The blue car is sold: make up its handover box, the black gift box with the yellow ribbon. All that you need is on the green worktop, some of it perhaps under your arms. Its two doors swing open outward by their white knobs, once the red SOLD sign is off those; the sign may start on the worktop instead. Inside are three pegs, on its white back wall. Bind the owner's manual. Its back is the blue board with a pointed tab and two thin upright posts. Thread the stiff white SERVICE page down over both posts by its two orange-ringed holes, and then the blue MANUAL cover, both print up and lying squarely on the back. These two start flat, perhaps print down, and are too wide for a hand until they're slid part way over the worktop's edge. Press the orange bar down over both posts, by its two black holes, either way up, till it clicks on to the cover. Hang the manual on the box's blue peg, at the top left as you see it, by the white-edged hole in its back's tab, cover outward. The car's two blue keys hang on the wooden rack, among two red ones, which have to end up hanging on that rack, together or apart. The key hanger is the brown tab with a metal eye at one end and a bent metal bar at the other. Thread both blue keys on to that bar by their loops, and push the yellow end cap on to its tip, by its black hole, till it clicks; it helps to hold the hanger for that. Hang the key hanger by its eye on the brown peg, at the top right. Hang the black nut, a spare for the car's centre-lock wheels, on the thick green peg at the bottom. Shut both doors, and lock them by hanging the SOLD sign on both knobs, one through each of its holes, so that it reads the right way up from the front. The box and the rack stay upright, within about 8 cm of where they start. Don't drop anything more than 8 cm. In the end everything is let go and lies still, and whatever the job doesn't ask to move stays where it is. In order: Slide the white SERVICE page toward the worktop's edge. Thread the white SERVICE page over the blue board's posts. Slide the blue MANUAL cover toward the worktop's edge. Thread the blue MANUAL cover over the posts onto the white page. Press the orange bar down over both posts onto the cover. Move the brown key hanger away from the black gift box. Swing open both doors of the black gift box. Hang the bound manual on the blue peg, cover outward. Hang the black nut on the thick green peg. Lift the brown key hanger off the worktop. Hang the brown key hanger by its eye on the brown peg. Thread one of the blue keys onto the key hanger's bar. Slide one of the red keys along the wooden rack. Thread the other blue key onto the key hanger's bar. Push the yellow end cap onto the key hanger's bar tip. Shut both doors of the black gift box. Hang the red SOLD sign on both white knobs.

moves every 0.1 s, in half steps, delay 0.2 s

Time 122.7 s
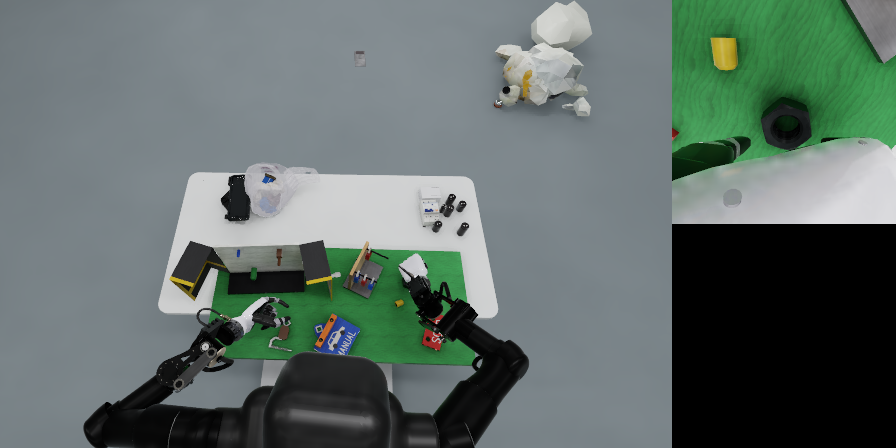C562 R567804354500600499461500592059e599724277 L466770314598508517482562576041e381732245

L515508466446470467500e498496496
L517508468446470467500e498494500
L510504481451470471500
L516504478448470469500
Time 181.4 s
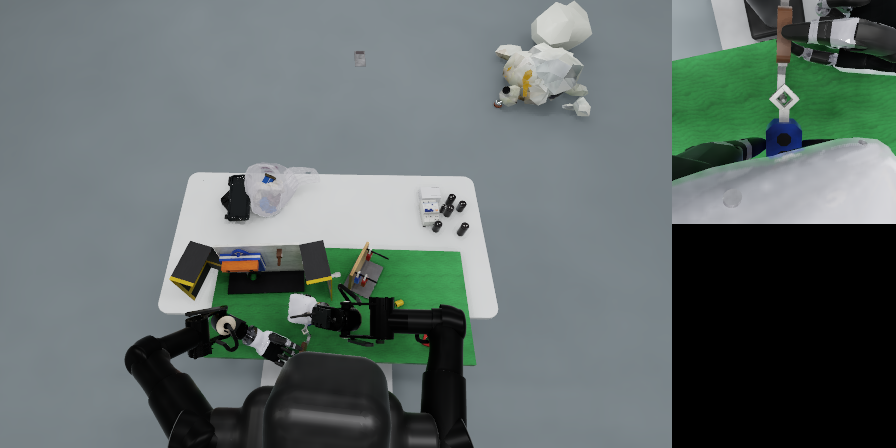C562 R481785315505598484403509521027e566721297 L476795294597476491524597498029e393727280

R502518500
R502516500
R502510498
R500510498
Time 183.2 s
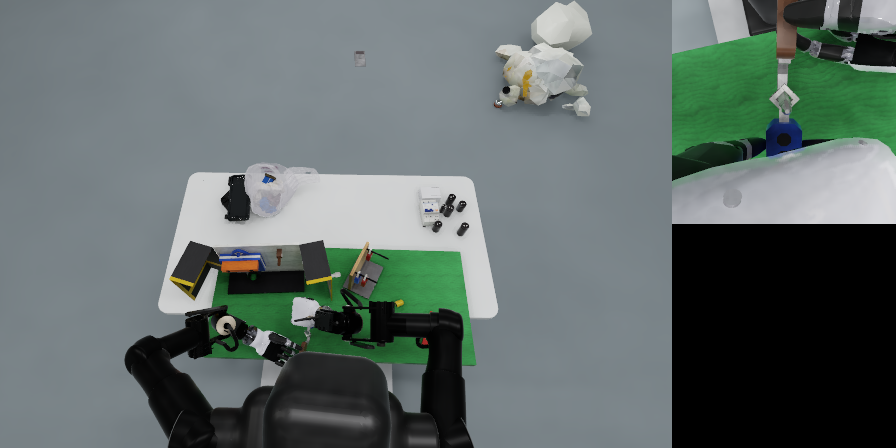C562 R482796315505598483403509521027e566725296 L476795294597476491524597498029e393727280

R502516500
R500512500
R500506500500502500520
R500502498500500500520
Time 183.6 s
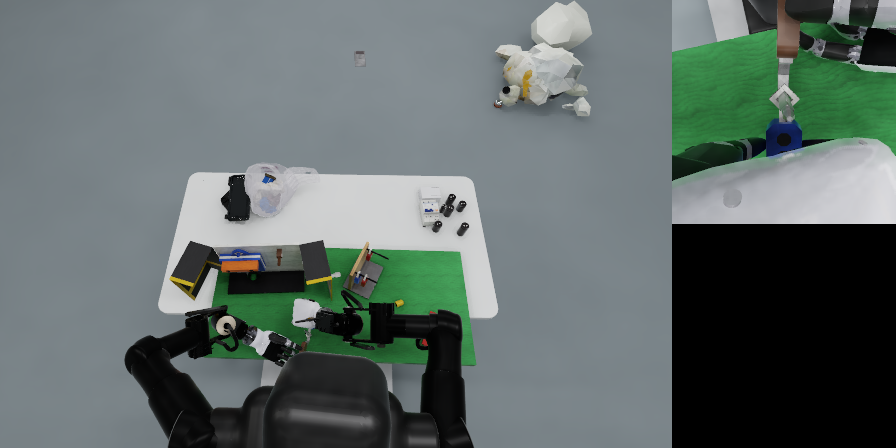C562 R482798315505598483403509521027e566727296 L476795294597476491524597498029e393727280

R500500500500500500515
hold
hold
hold
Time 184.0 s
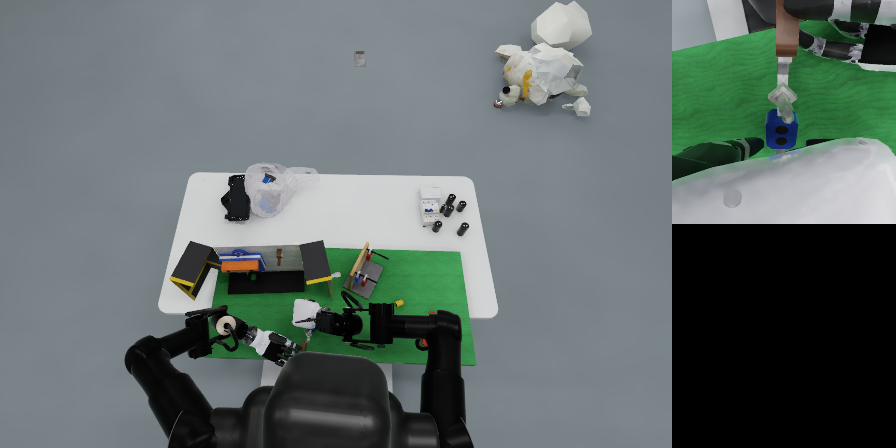C562 R482799315505598483403509522035e566727296 L476795294597476491524597498029e393727280

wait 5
R499484506
R499470514
R500460522
R502462522
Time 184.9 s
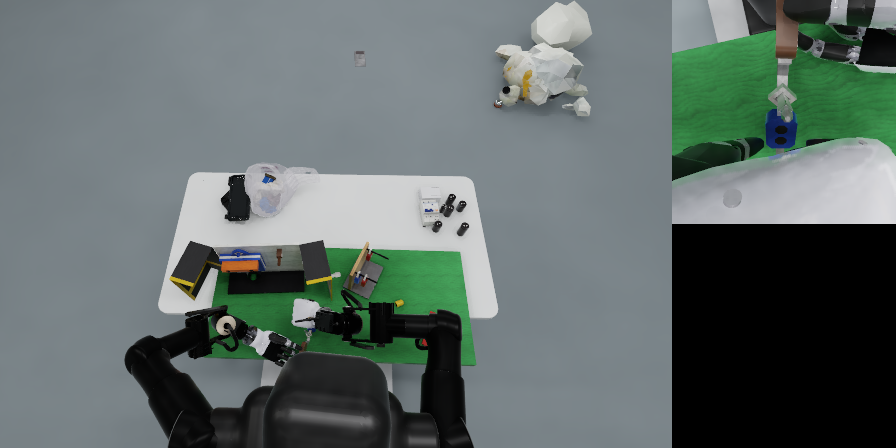C562 R482796316505598483403509521035e566726296 L476795294597476491524597498029e393727280

R502462496487508513500
R499464468475514527500
R507454455466522540500
R518444458461528546500
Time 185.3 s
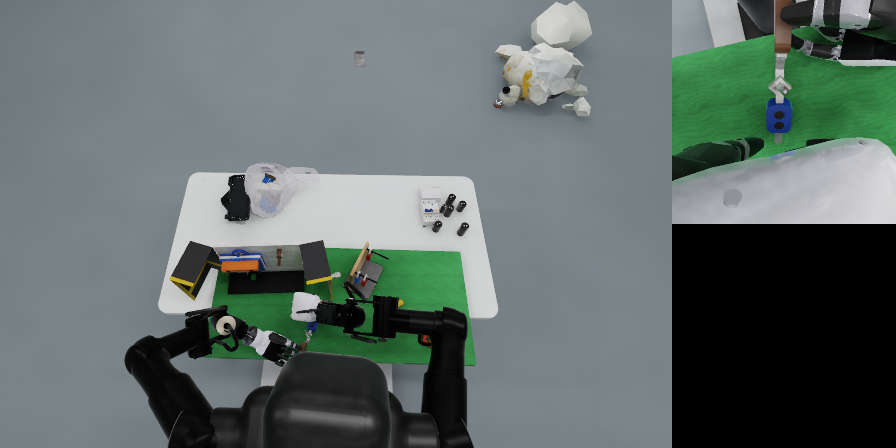C562 R481788314495596474403502525035e572724294 L476795294597476491524597498029e393727280

R540440478461536546500
R553442488462540544500
R573450506464546540500
R588460515466550536500
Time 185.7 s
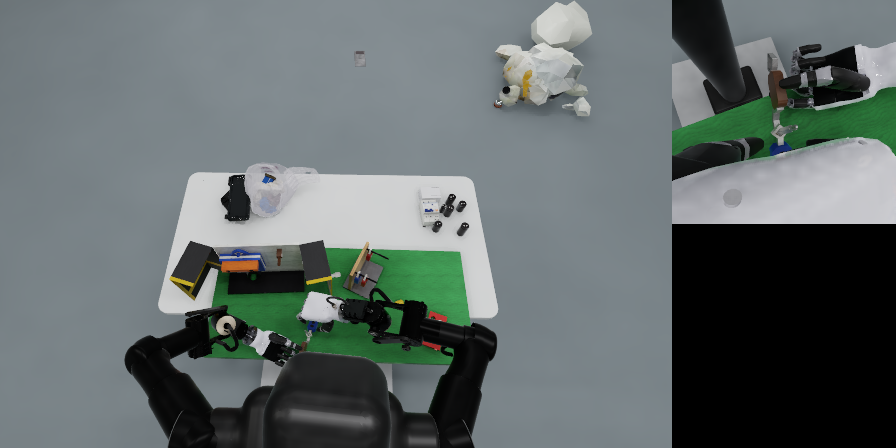C562 R487775308456577455415481549035e589728283 L476795294597476491524597498029e393727280

R610478529469556527500
R620492532468560521500
R627510537471560515500
R629522537473558511500
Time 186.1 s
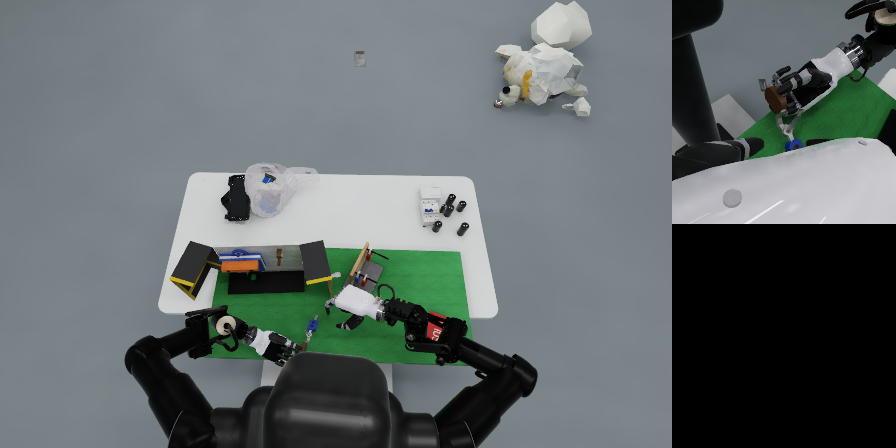C562 R506768313424553462446480582035e605727266 L476795294597476491524597498029e393727280

R627536539477558510500
R623542543481558508500
R617554546481558510500
R612558553485558514500
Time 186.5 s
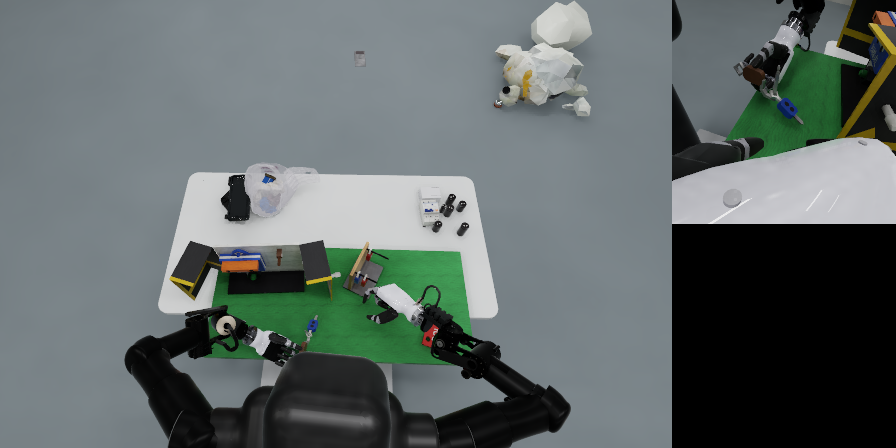C562 R531773321409540490485492599035e613722252 L476795294597476491524597498029e393727280

R583572560492558523500e490558481
R553578567499560530500e473596491
R486568558504548538500
R437550553508534539500
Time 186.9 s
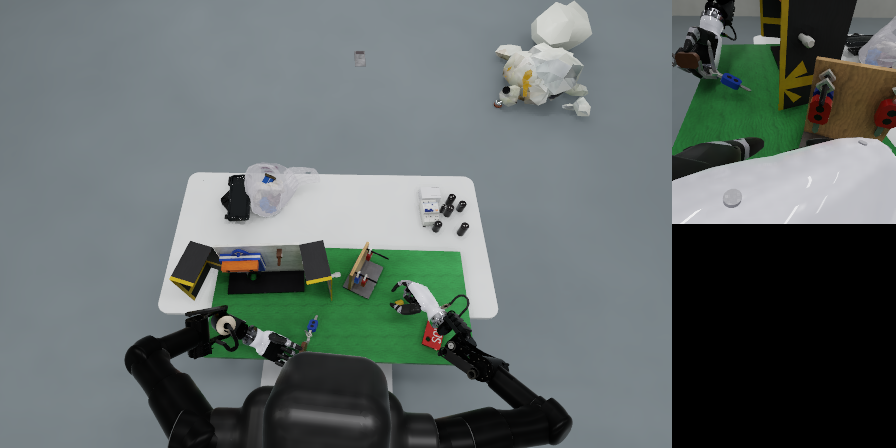C562 R549786335407525528528498596035e611730248 L476795294597476491524597498029e393727280

R416524539510518533500
R424510526508512523500
R457500513505506512500
R482500504e485518496
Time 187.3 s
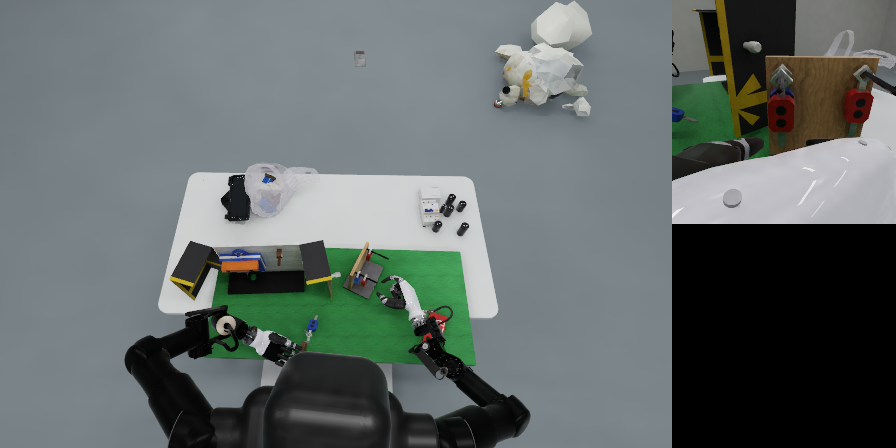C562 R536792343411502545545500589035e602748250 L476795294597476491524597498029e393727280

Re495508492
R502506498
R502506498
hold
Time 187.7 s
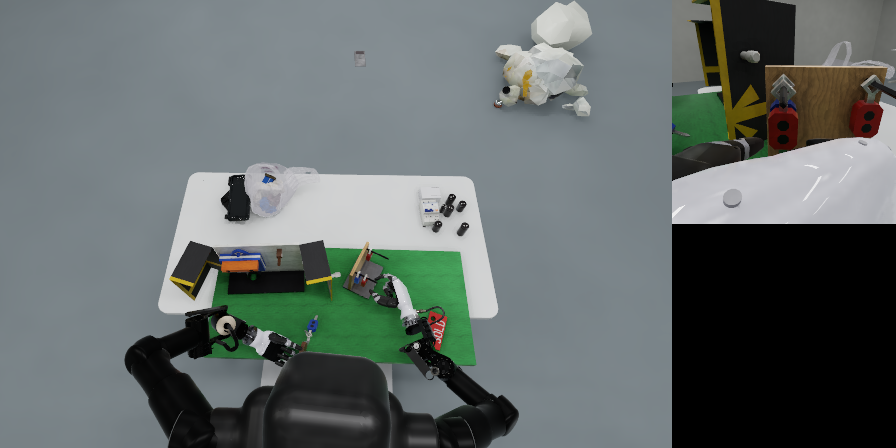C562 R534791344411500545545500589035e598752250 L476795294597476491524597498029e393727280

hold
hold
R486502505
R477502510
R473498513
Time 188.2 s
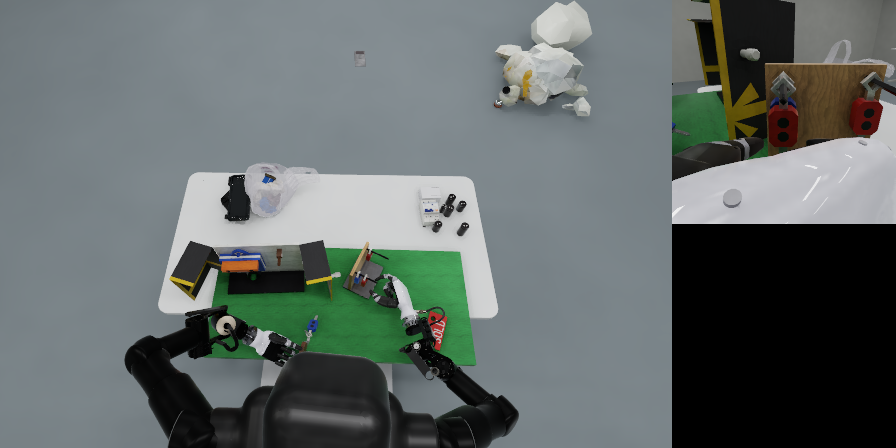C562 R533792344411501546546500589035e598752251 L476795294597476491524597498029e393727280

R479496512
R485498510e484518498
R487498509e483518494
R489502507
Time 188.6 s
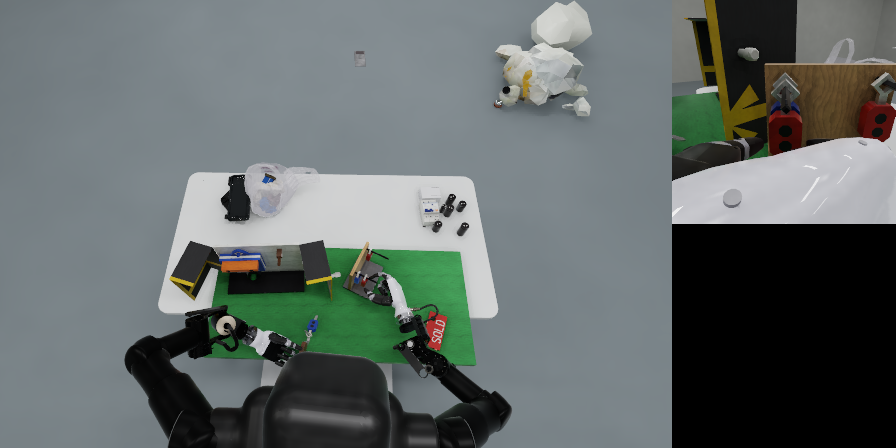C562 R528792346411501545545499589036e595754252 L476795294597476491524597498029e393727280

R489500507
R492498505500498500461
R496498502500498500461
R500498502500500500477e495504494
